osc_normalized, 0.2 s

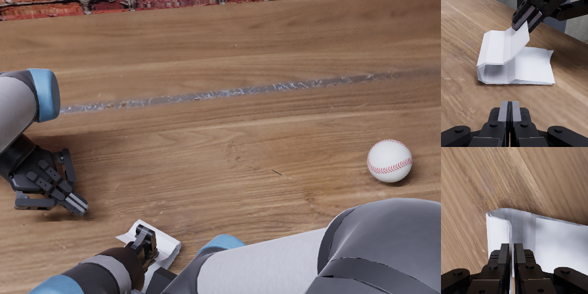R 408 80 61, 56 -32 -76, -59 49 -64, 4. L 523 187 48, -58 -70 -42, -77 64 1, 1. Camera 9 32 888, 57 -9 -81, -16 -99 0

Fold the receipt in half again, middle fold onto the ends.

[-0.001, -0.002, 0.000, 0.000, 0.000, 0.000, 1.00, -0.043, -0.097, 0.036, 0.036, -0.032, -0.001, 1.00]
